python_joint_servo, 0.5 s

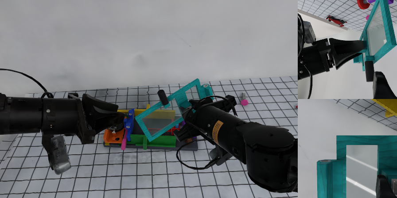R joints 58 80 -51 -75 32 -106, 313 -47 236, 82 30 -49, -46 86 -24, 22. L joints 3 67 -50 -67 65 -101, 261 118 285, 36 -82 -46, 85 49 -21, 28. Camera 24 39 577, 69 2 -72, -1 -100 -4
right.servo_j([1.006, 1.388, -0.884, -1.305, 0.567, -1.848])
right.gripper.move(0.022)
left.servo_j([0.046, 1.174, -0.877, -1.170, 1.130, -1.762])
left.gripper.move(0.028)

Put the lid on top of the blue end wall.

right.servo_j([1.043, 1.379, -0.878, -1.345, 0.537, -1.874])
right.gripper.move(0.000)
left.servo_j([0.042, 1.183, -0.879, -1.169, 1.138, -1.766])
left.gripper.move(0.027)
